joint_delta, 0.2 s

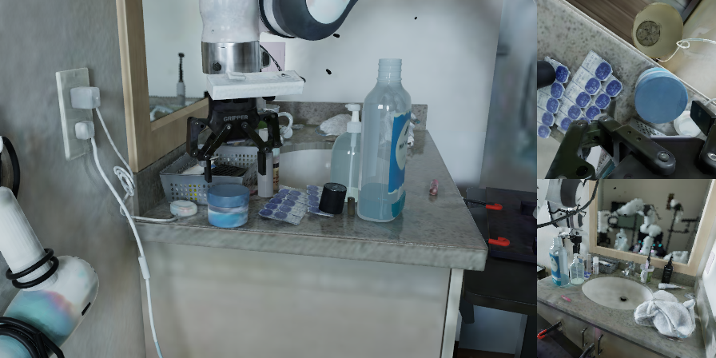R joints 15 36 25 -89 -18 120 92, 570 394 73, -2 -2 -100, 74 67 -3, 87. Camera 248 1118 315, 33 -90 -29, -94 -35 0

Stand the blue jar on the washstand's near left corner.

R506521494519501514520501
